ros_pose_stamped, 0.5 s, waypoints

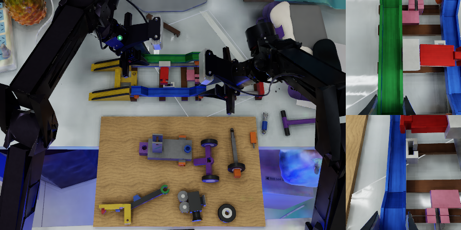R 389 -95 42, 2 77 -64, 100 -3 0, 22. L 469 38 60, -3 -57 -82, -100 4 1, 22. Camera -5 -2 855, 37 -2 -93, -4 -100 1
right_pose: {position: {x: 0.3890, y: -0.0952, z: 0.0420}, orientation: {x: -0.650, y: -0.631, z: -0.304, w: 0.295}}
right_gripper: {position: 0.0217}
left_pose: {position: {x: 0.4693, y: 0.0377, z: 0.0605}, orientation: {x: 0.661, y: -0.687, z: 0.206, w: 0.220}}
left_gripper: {position: 0.0219}

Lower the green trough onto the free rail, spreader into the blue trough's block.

right_pose: {position: {x: 0.3890, y: -0.0955, z: 0.0420}, orientation: {x: -0.650, y: -0.631, z: -0.304, w: 0.295}}
right_gripper: {position: 0.0000}
left_pose: {position: {x: 0.4752, y: 0.0274, z: 0.0487}, orientation: {x: 0.664, y: -0.687, z: 0.208, w: 0.210}}
left_gripper: {position: 0.0000}
